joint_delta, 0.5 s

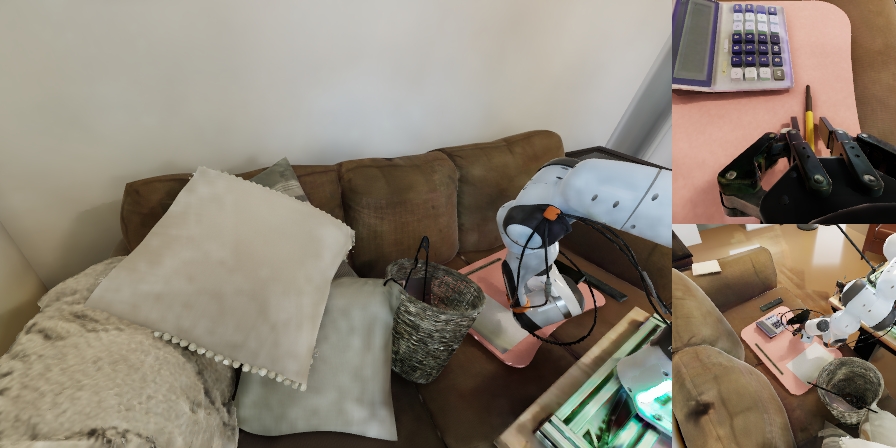R joints 13 90 -27 -119 39 201 -114, 367 296 203, 67 -8 -74, -6 -100 6, 30. Camera -715 74 1025, 44 69 -57, 86 -51 6

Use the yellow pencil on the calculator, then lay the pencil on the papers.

R503508499506502490509499
